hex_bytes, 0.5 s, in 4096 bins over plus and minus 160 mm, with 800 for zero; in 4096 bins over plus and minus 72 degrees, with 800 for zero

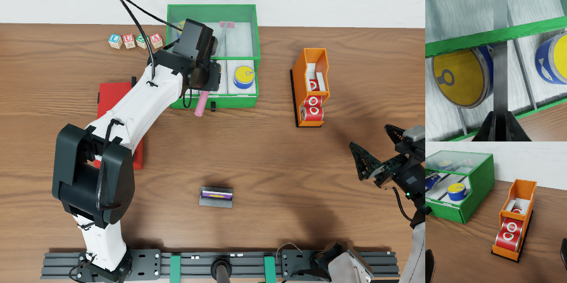R 357 549 195, -42 28 87, 90 -1 43, 94. L 7 647 398, 31 84 44, 95 -22 -24, 9. Camera 785, 2 95 32, 100 -3 0

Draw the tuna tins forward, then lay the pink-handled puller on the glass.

8008008008008008000147A09408047787D5824FFF
